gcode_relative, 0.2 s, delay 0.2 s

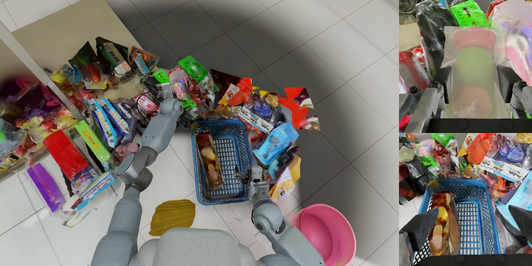R 419 -198 387, 82 14 -56, 16 -99 -1, 94. L 833 206 243, 68 22 -70, 31 -95 0, 47. Camera 79 4 1519, 38 1 -92, 5 -100 1

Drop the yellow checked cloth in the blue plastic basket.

T1 G91 G1 X-10.1 Y48.8 Z-21.6 A-4.4 B3.4 C10.2 S59.6
T2 G91 G1 X-4.9 Y-1.1 Z9.0 A0.0 B0.1 C0.0 S87.8
